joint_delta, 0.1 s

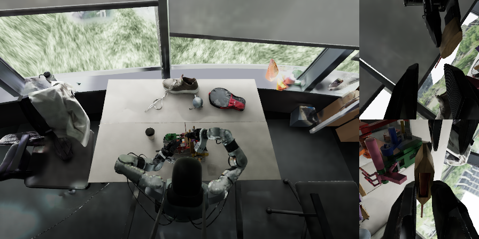R joints -81 -54 41 8 2 -47 63, 287 -2 239, 11 77 -63, -8 64 76, 16. L joints -79 80 -114 -43 1 10 71, 254 54 228, 69 -61 38, 0 -53 -85, 25. Camera -92 37 1154, 46 1 -89, 7 -100 2

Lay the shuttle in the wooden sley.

R486499529464474527537484 L510568477511483404492501
